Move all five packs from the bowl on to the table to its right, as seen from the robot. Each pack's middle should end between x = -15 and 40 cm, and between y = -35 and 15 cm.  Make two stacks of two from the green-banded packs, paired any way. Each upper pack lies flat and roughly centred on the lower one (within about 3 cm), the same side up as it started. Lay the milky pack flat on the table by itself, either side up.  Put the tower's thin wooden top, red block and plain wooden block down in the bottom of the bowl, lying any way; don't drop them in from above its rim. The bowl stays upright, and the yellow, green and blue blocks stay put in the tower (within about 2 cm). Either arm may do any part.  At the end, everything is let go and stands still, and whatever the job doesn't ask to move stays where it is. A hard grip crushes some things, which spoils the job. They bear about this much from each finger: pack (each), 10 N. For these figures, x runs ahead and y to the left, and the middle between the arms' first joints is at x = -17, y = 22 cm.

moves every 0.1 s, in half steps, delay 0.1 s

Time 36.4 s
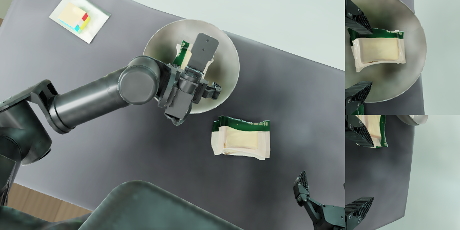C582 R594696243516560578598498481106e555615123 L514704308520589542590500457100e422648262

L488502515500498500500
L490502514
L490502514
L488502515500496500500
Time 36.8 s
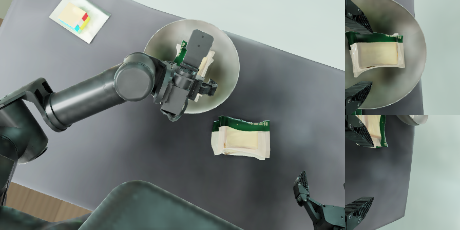C582 R594696243516560578598498481106e555615123 L511705310520589542591500458100e421647263

L491500511
L497500505
hold
hold
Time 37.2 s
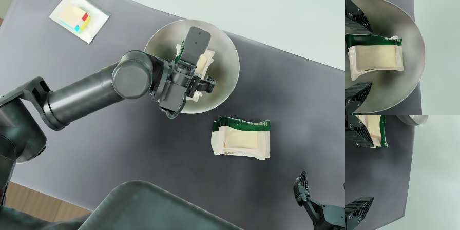C582 R594696243516560578598498481106e555615123 L510705312519589542591500459100e420647263

hold
L499514511500488500495
L502528518502478499495
L503538516500484500495
L504542513498490501495
L504538518500496500495
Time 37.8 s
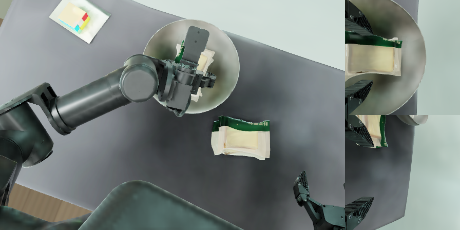C582 R594696243516560578598498481106e555615123 L510711315514588545595500469095e423649261

L508534516500500500495
L502518512501500502495
L503504503500500500495
L503498501500500500495
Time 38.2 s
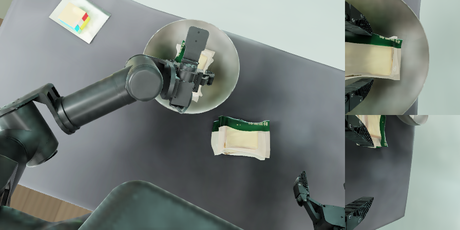C582 R594696243516560578598498481106e555615123 L511717318514588545595500470090e425649261

L502498499500500500495
L502498499500500500495
L502500499500500500495
L502500499500500500495
